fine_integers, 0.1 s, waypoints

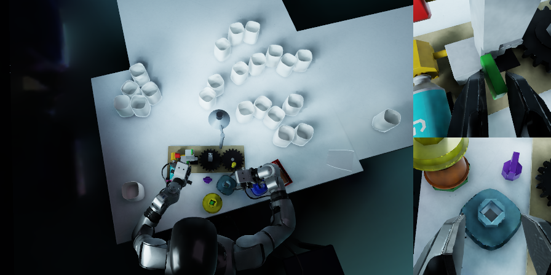R 254 -131 72, -13 75 -65, 98 17 1, 49. L 330 65 39, 76 -30 -57, -36 -93 2, 18. Camera 77 -22 1150, 33 0 -94, -1 -100 0
25356,-13060,7171,-15319,-18376,-7165,4905,32983,6466,3874,25910,-4681,13500,1845

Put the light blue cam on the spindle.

25360,-12127,4616,-15390,-18348,-7210,4968,32987,6866,3874,26019,-4612,13643,1392
